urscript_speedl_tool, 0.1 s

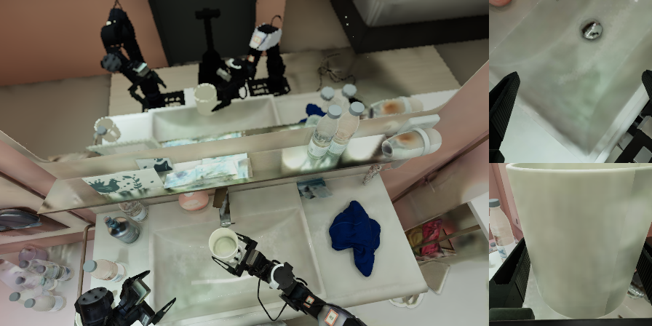R -58 825 154, -87 -12 47, 47 -1 88, 78. L -235 833 43, 51 64 58, 75 0 -66, 100. Camera 1101, 0 89 46, 100 0 0

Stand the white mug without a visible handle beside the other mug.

speedl(in_tool([-0.067, -0.115, 0.052, 0.37, -0.05, 0.05]), a=5) # right
rq_move(162) # right
speedl(in_tool([0.101, 0.046, 0.041, -0.25, -0.06, 0.25]), a=5) # left
rq_move(1) # left
